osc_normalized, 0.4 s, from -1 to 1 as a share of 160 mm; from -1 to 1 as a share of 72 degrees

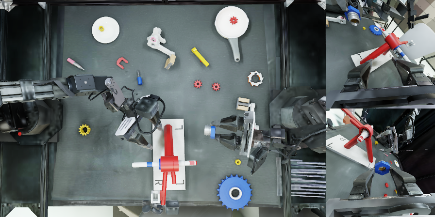R -46 -150 140, 9 96 -25, 75 10 66, 43. L -69 31 126, -66 -60 -45, -74 45 50, 61. Camera -21 -3 832, 6 1 -100, 0 -100 -1

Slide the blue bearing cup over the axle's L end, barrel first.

[-0.413, -0.049, 0.043, 0.128, -0.342, 0.121, 1.00, 0.000, 0.000, 0.000, 0.000, 0.000, 0.000, -1.00]
